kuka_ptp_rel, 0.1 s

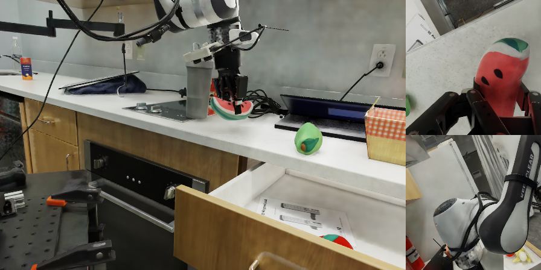R joints 2 21 21 -116 -27 139 36, 581 212 67, 15 -12 -98, -9 99 -13, 45. Camera 211 -474 203, 37 89 -26, 93 -37 6

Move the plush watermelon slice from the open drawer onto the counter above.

PTP_REL {A1 0.03, A2 0.86, A3 -0.20, A4 0.33, A5 -0.43, A6 0.41, A7 0.10}
GRIP(4.8)
